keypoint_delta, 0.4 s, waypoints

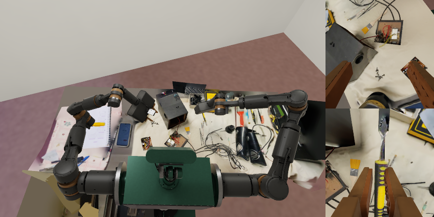R 263 1044 586, -9 96 26, 96 2 29, 10. L -37 941 496, 55 84 -5, -46 25 -85, 47. Camera 1237, 1 87 50, 100 -2 0

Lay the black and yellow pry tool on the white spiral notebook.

R452480486523503501504505479 L500500500502499504498501496
